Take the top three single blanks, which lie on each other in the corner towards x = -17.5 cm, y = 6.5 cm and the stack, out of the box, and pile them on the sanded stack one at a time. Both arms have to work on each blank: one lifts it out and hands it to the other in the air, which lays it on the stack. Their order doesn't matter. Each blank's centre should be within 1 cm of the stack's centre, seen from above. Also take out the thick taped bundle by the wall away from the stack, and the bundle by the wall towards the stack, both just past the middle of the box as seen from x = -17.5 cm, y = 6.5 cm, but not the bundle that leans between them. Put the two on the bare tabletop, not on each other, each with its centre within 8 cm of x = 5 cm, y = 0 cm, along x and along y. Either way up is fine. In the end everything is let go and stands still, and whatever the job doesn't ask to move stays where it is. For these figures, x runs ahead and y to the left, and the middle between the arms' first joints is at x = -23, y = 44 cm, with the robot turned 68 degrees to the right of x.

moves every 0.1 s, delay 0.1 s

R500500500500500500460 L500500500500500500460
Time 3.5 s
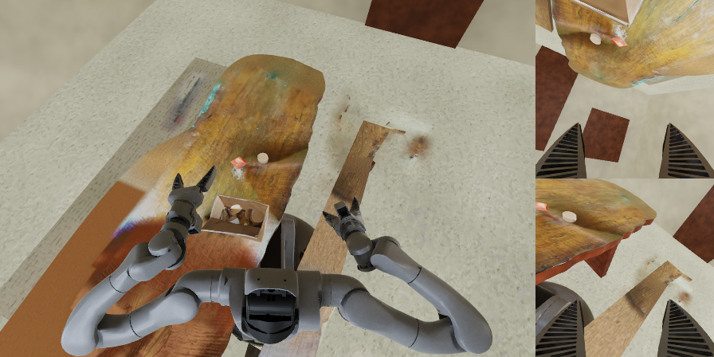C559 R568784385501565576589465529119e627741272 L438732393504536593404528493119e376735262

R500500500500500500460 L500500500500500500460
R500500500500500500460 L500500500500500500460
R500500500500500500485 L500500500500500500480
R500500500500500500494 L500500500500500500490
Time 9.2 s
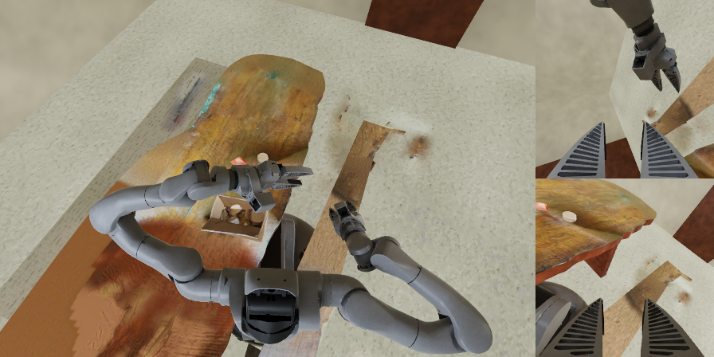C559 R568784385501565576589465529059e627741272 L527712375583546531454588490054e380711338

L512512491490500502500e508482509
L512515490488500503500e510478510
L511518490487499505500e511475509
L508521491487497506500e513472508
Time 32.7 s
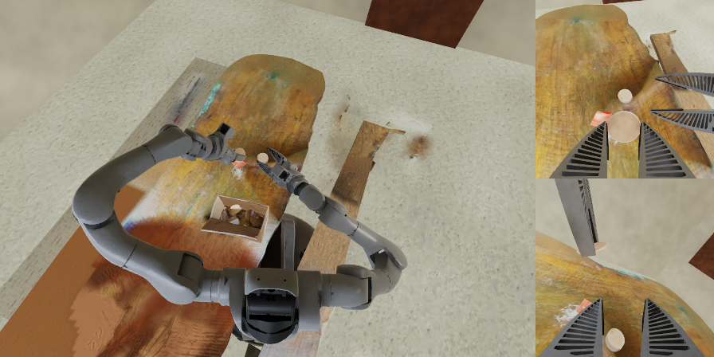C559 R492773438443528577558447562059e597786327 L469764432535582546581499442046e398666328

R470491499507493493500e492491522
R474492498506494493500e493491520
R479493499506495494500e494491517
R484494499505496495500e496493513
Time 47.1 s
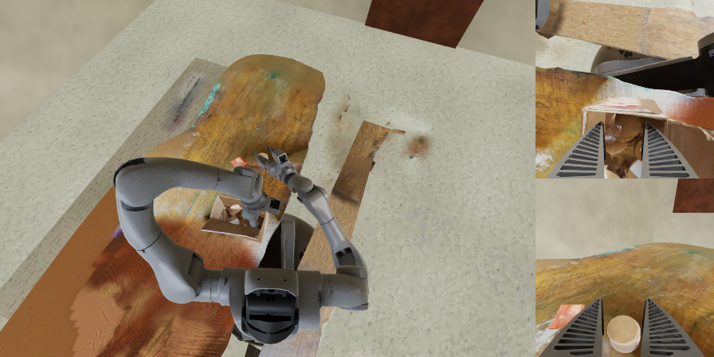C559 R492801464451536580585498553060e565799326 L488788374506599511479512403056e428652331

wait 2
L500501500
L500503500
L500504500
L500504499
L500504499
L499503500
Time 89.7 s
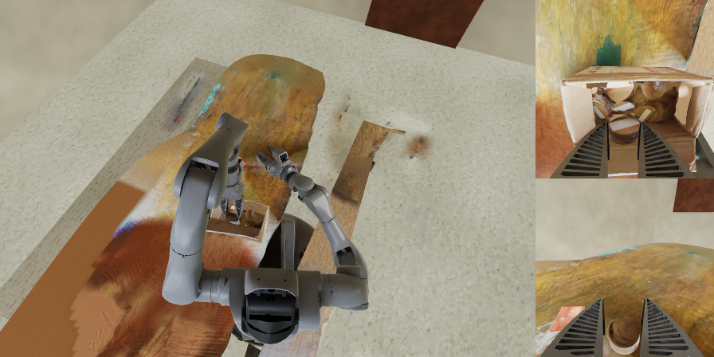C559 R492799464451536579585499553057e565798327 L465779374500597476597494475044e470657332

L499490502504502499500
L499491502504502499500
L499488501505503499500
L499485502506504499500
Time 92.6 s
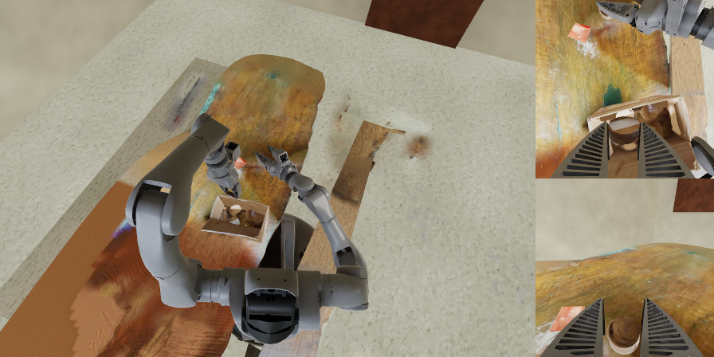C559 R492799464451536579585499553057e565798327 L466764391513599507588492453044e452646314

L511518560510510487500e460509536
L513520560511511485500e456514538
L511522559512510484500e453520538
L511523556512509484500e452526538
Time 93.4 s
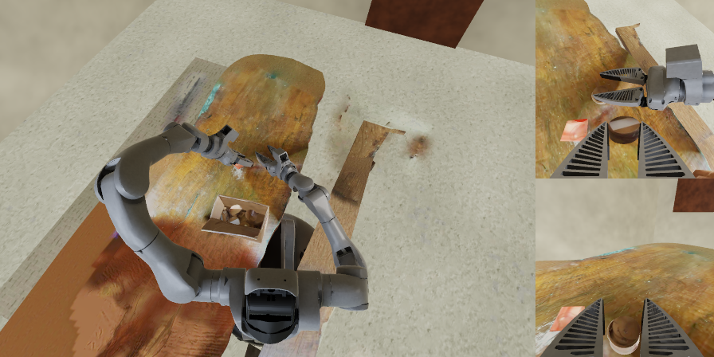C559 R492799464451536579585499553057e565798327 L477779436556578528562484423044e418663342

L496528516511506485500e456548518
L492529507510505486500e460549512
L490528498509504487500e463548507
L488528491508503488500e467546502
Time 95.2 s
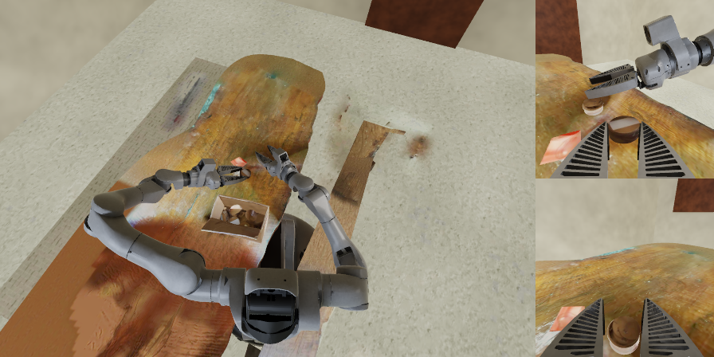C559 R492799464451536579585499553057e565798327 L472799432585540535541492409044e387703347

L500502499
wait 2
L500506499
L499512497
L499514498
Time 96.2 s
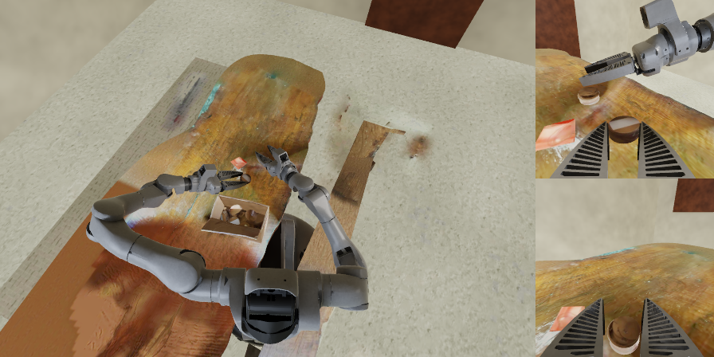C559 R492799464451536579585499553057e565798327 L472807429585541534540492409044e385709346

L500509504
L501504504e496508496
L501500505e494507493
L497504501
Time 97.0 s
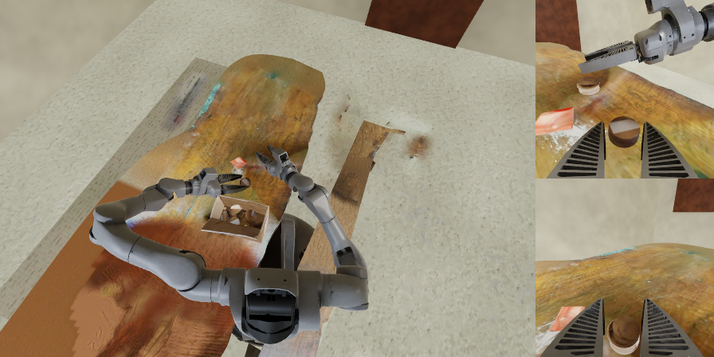C559 R492799464451536579585499553057e565798327 L471812429584541534541491409055e384714346

L500498502
hold
L500494501
L500490501
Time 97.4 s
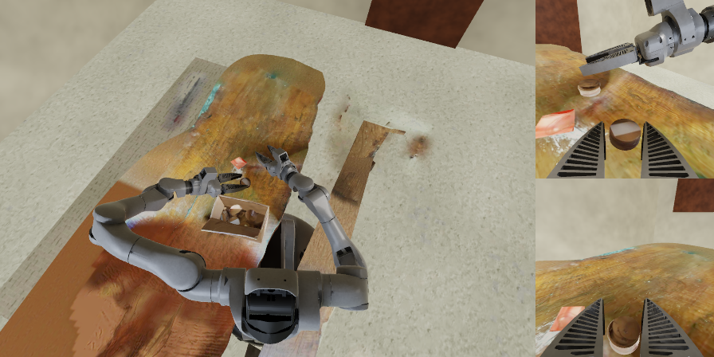C559 R492799464451536579585499553057e565798327 L471811430584541535542491409055e383714345

L500486500
L500487498
L499487498
L499488498
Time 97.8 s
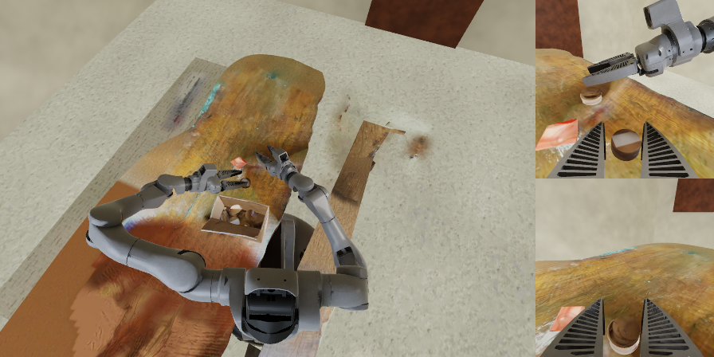C559 R492799464451536579585499553057e565798327 L472805431584541535542492409055e382711342

L499488498
L500488497
L500489497
L500495498
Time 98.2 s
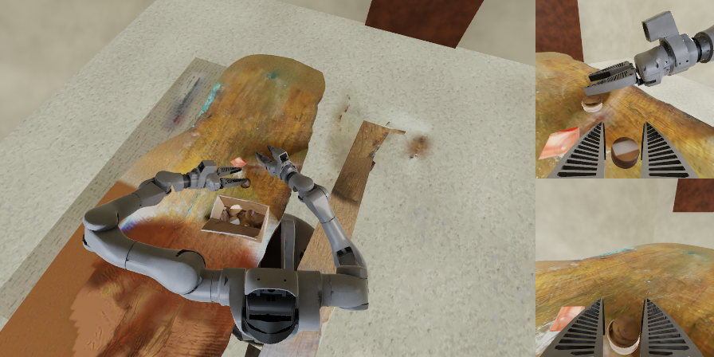C559 R492799464451536579585499553057e565798327 L472799431584541535542492409055e381709339

L499500498
L499503497
L499504497
L499504497
L499504497
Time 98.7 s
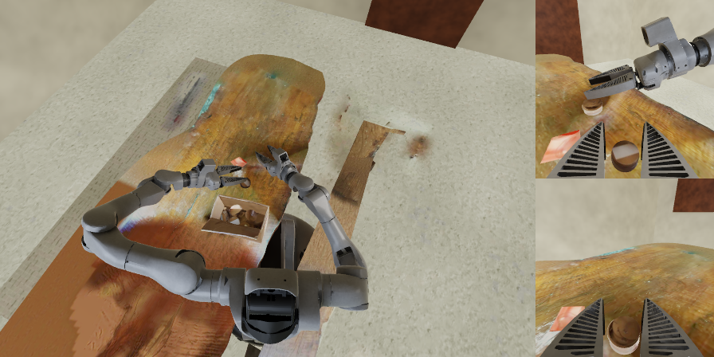C559 R492799464451536579585499553057e565798327 L472798431584541535542492409055e380708338

L500503498
L500502498
hold
hold
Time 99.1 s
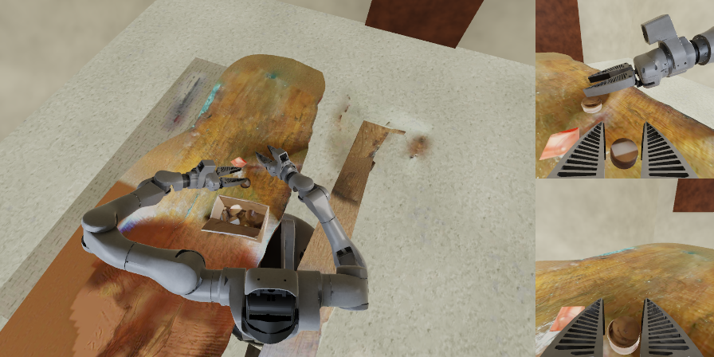C559 R492799464451536579585499553057e565798327 L471799430584541535542492410055e380708338

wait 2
L504497500501502501500e502497502
L513487499505506503500e504491504
L525473496511511506500e506482505
L537458493517516509500e509473505
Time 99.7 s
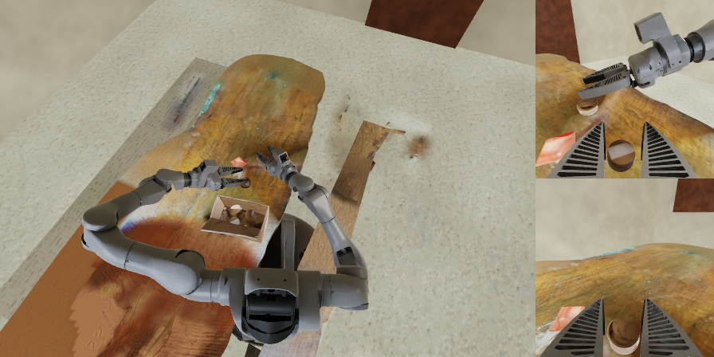C559 R492799464451536579585499553057e565798327 L475797429585543532537497407055e381706339

L544450487522521512500e512465504
L548446480526525514500e516458501
L548447471529527517500e520452497
L543451462531529520500e523446490
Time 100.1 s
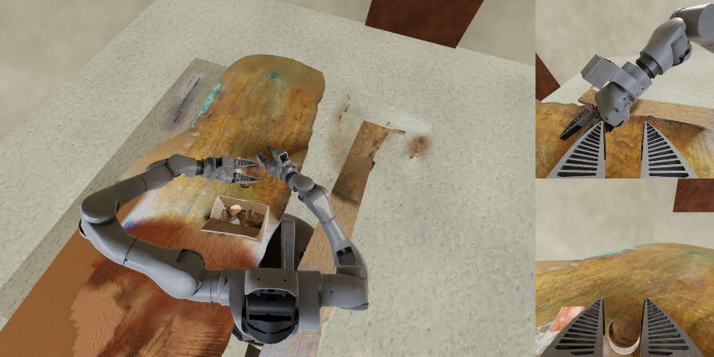C559 R492799464451536579585499553057e565798327 L491779421584550520504532405055e387692339

L536457455533532522500e526443482
L525468451533532524500e529444474
L511479450532532526500e532445466
L497488452530531528500e534449458
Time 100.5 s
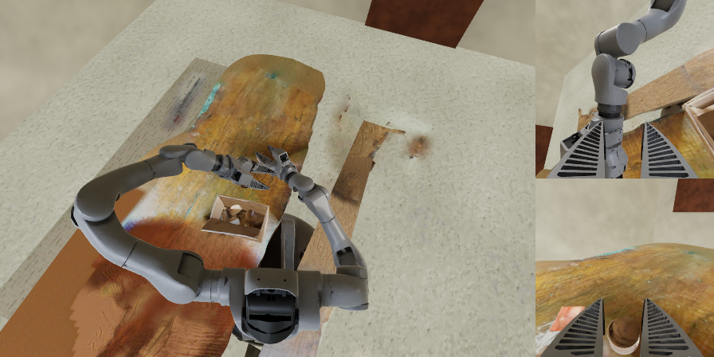C559 R492799464451536579585499553057e565798327 L502766402572568512451563439055e397670331

L483497457528529529500e535455452
L471503464525526529500e535462447
L460504471522523529500e534469445
L453504478519520528500e533477446
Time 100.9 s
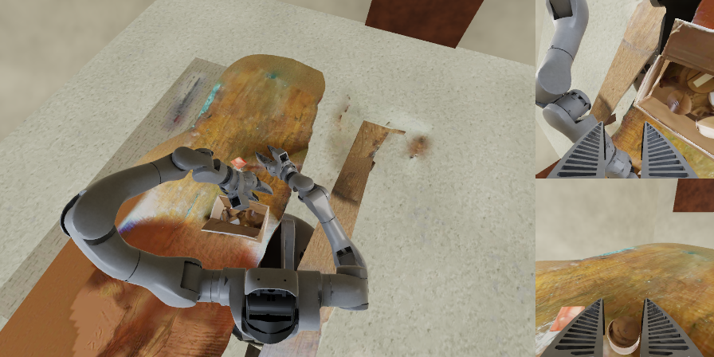C559 R492799464451536579585499553057e565798327 L493766386546587519413548491055e409654312

L451503483516517526500e530484449
L453501488513513523500e526490455
L459499491510509519500e522495463
L468498494506506514500e516497472
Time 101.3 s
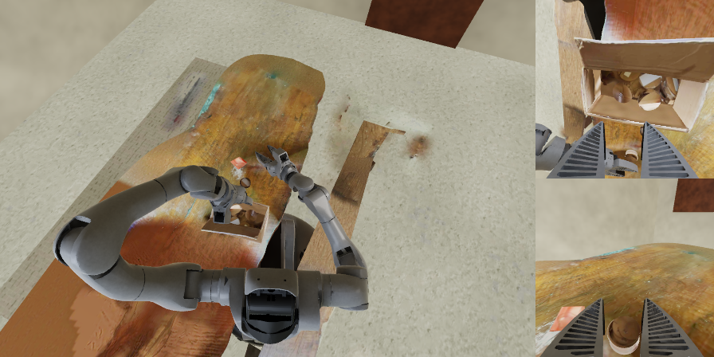C559 R492799464451536579585499553057e565798327 L474768381520592532403515520055e419647293

L481499496503503508500e510499484
L492500497501501503500e504500493
L498500497
hold
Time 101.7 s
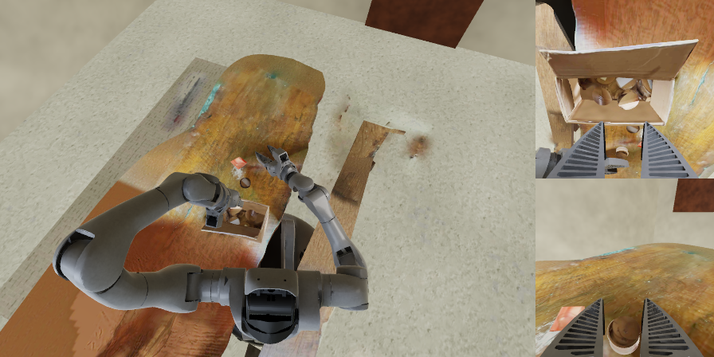C559 R492799464451536579585499553057e565798327 L467767381513592537403504524055e423647286

L500501498
L500501498
L500501498
hold
hold
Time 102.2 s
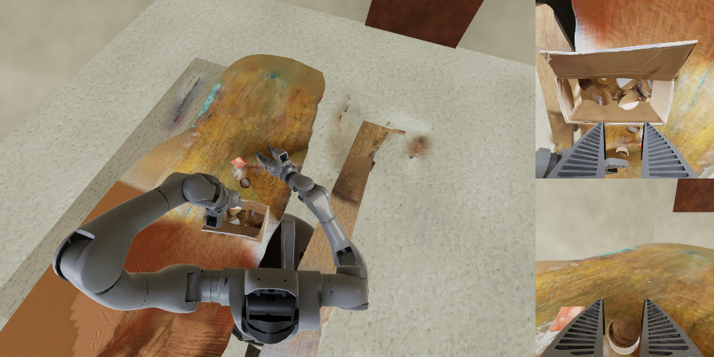C559 R492799464451536579585499553057e565798327 L467767380513592536403504524055e423647287

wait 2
L501506502498498500500e504498508
L504520506495491498500e511494527
L504535512492484497500e519493548
L500547512489481498500e524496561
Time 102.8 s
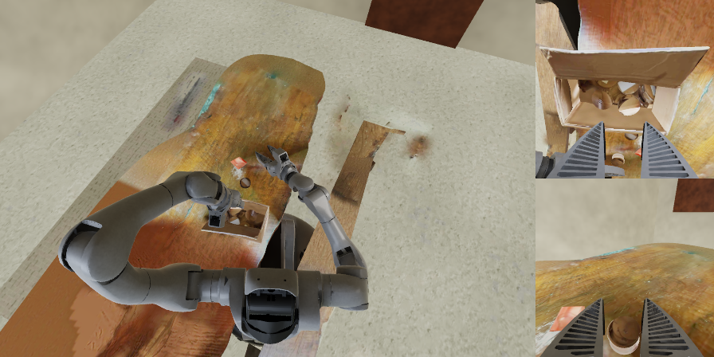C559 R492799464451536579585499553057e565798327 L467773381511594532401507515055e426646293

L495548509489481500500e524500560
L495535505493487502500e517503542
L498516502498495501500e508502518
L501503502
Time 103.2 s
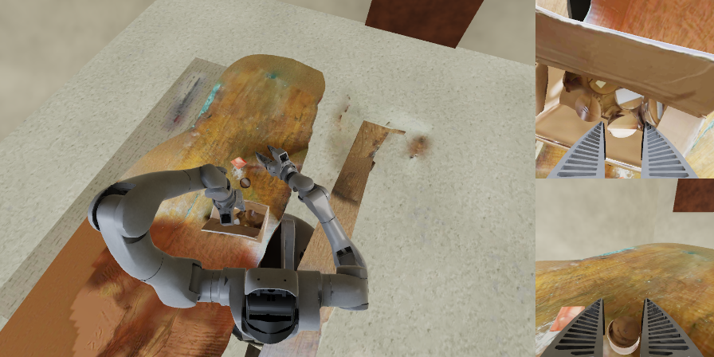C559 R492799464451536579585499553057e565798327 L466788384506597522401507492055e434645312

L501500502
L500499502
L500499502
L500499502
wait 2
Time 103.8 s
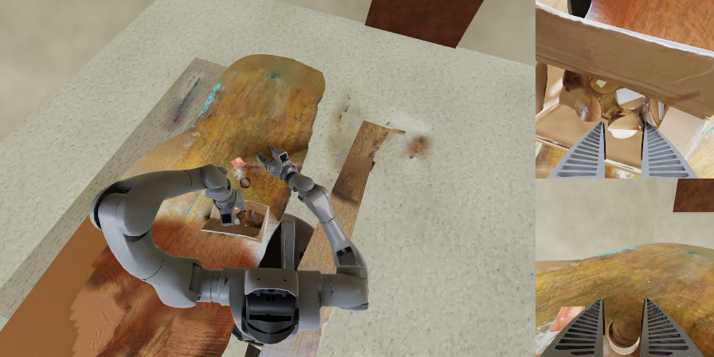C559 R492799464451536579585499553057e565798327 L466789384506597522401508491055e435645312

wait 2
L501501500
L501503501
L501504501
L501504500e491503508
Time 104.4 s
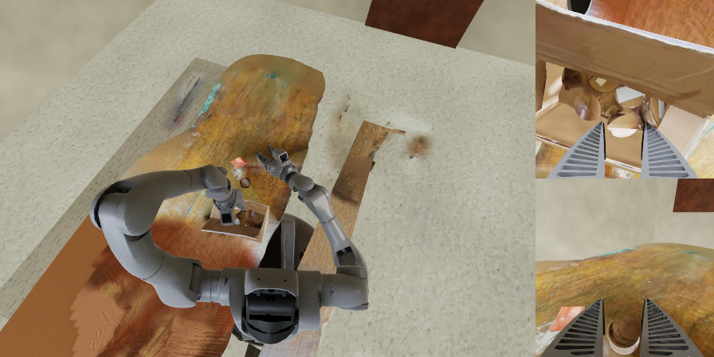C559 R492799464451536579585499553057e565798327 L466789384506597523401508491055e434645313

L501503500e488503507
L504503500
L503503501
L502504501
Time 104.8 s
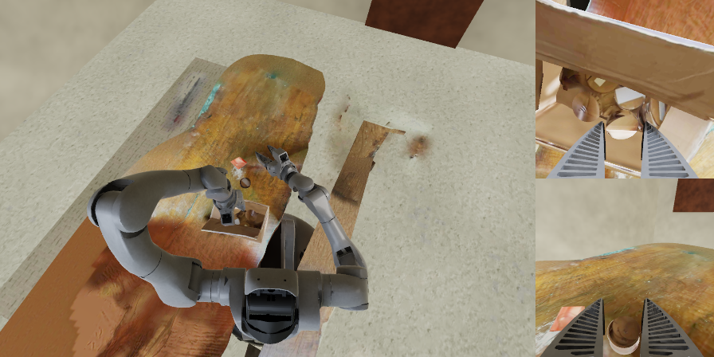C559 R492799464451536579585499553057e565798327 L466791385505597522401508490055e432646315

L503503501e490503507
L503503500e488504507
L503503500
L503501500500501500495
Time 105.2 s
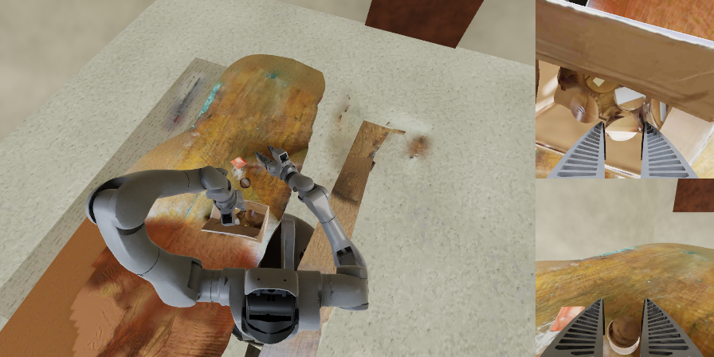C559 R492799464451536579585499553057e565798327 L466792385505597523401508491055e429647317

L502500500500501500495
L502500500500501500495
L501500500500501501495
L501500500500501501495
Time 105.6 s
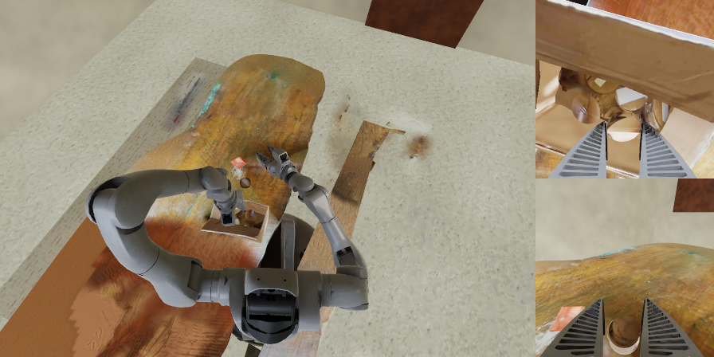C559 R492799464451536579585499553057e565798327 L466792385506597523401508491049e429647317

L500500500500500500495
L500500500500500500495
L500500500500500500495
L500500500500500500509
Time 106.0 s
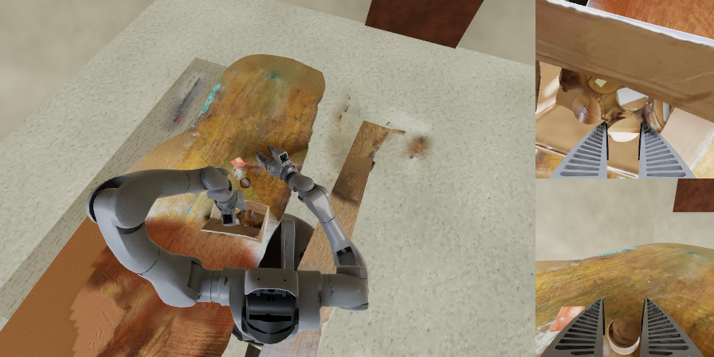C559 R492799464451536579585499553057e565798327 L467792385505597523401508492047e429647317

hold
hold
hold
L500496499
L499492498
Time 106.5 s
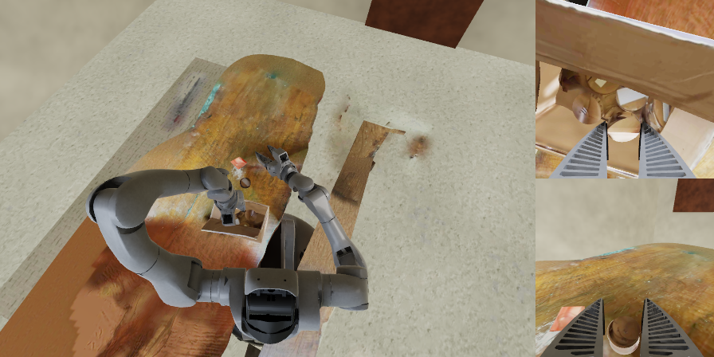C559 R492799464451536579585499553057e565798327 L466792385505597523401507492047e429647317

L500488497
L500485497e486501488
L500489498e484502492
L504488498502504499500
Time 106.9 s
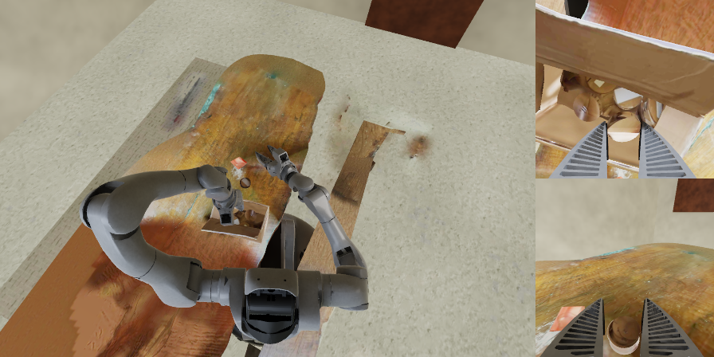C559 R492799464451536579585499553057e565798327 L465788384504597522401506491047e426647313

L504485497503507500500
L503484495504507500500
L503488496503505500500e484503486
L502488497503505500500e482505489
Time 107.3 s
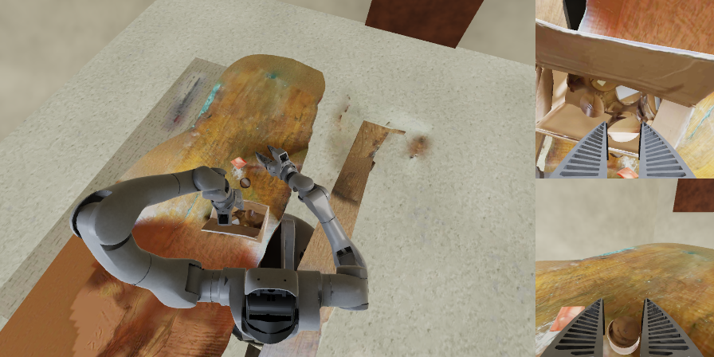C559 R492799464451536579585499553057e565798327 L466783383506596526400506499047e422647308

L504486497503507500500
L504484496503507500500
L503484496504507500500
L502485497504507500500e483507485
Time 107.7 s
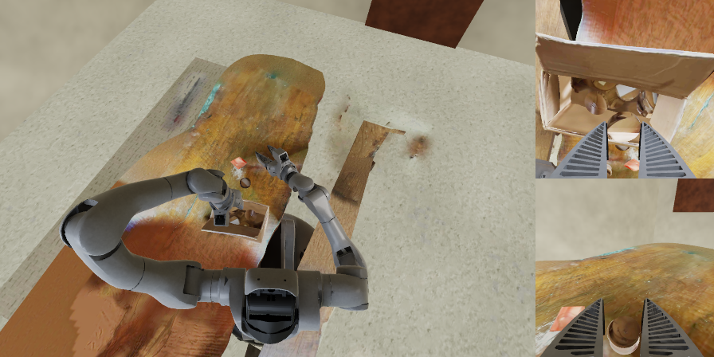C559 R492799464451536579585499553057e565798327 L466778382508595530400506508047e416649303

L502486496503507500500e481508488
L503485496503507500500
L502484497504507500500
L502484497504507500500
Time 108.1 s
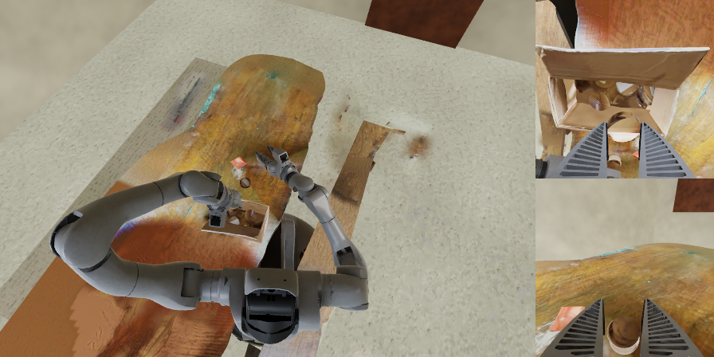C559 R492799464451536579585499553057e565798327 L466772381510594534402505517047e410651298

L502486496503506500500e483510490
L501493497501503500500e486508497
L503497499
L502499499
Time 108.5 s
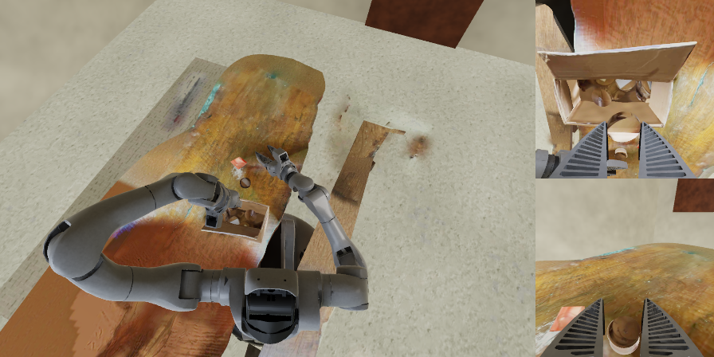C559 R492799464451536579585499553057e565798327 L466768380512593536403504523047e405654294

hold
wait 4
L500499504e501499501
L499499515502500500500e506496505
L498501530505501501500e513492512
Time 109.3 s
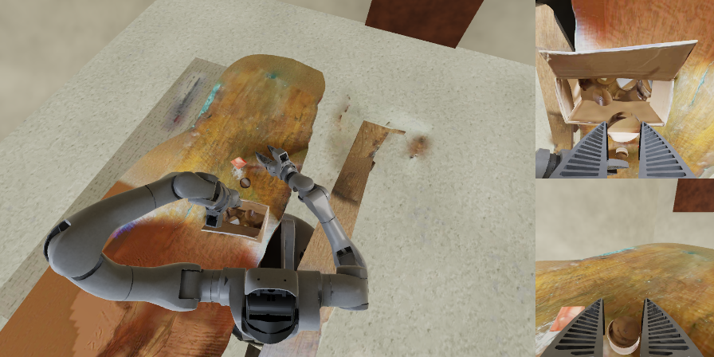C559 R492799464451536579585499553057e565798327 L467767381513592536403504524047e406653295

L497502545507502501500e520489519
L497504555508503501500e526488527
L496507560508506503500e532488534
L499510561507510504500e536490539
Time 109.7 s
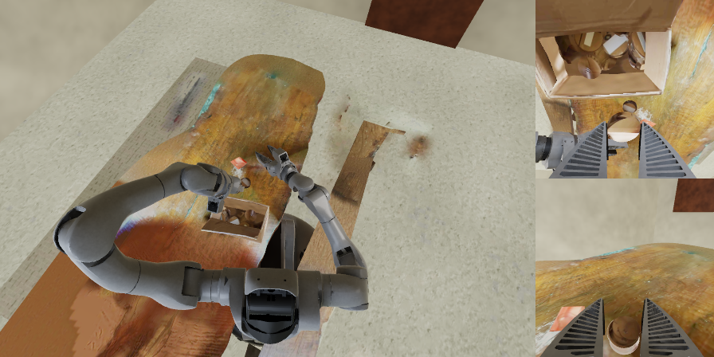C559 R492799464451536579585499553057e565798327 L468767400514588546405499530047e415649303

L504515559506514505500e540494544
L510521552505518507500e543498546
L517528541503522508500e544504547
L522536527500526508500e544509546
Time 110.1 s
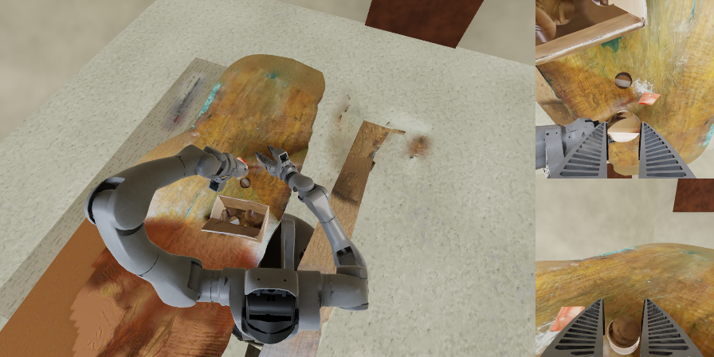C559 R492799464451536579585499553057e565798327 L474772423520584550416489553047e431648318

L524543513497528509500e543514544
L524547499494528510500e541518541
L521548487492527509500e537520536
L515545479491525508500e532520530
